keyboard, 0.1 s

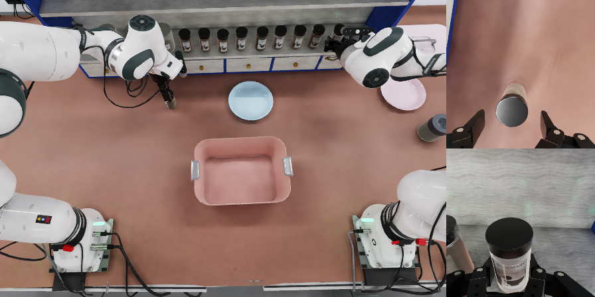R 431 881 782, -5 50 87, 100 -1 6, 44. L -224 938 581, 0 100 -1, 27 -1 -96, 72. Camera 1045, -1 94 35, 100 1 0

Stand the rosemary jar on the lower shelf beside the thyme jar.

R> x40
